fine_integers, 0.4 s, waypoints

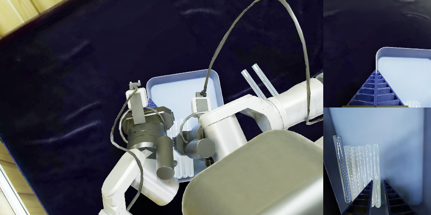R 225 -83 28, 21 7 -97, -50 -85 -17, 24. L 379 -54 39, 64 -40 -66, -40 -90 16, 2. Camera 143 60 1120, 18 -12 -98, -54 -84 0
22491,-8251,2844,-28916,8117,-2810,2389,37932,-5398,3899,25704,-4518,10992,193

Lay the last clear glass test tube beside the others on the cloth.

22198,-8676,1737,-28946,8096,-2791,2459,37925,-5404,3900,25700,-4528,10994,0
